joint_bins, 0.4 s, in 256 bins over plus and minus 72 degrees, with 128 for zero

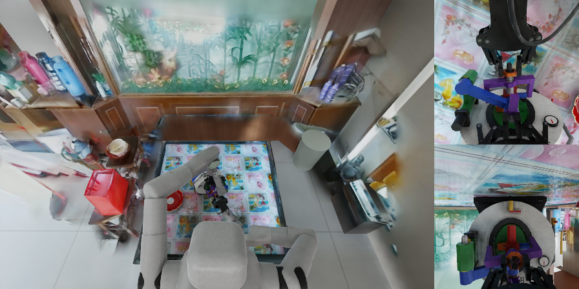R joints 46 36 -91 -111 -119 1 52, 441 16 113, 85 42 -33, -45 89 0, 24. L joints -112 5 130 -60 -33 -22 -70, 498 44 174, 0 -2 -100, -44 90 -1, 9. Camera -72 14 1237, 64 0 -77, 2 -100 1

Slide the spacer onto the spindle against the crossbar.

128 127 128 130 128 129 128 0 128 128 128 128 128 128 128 0
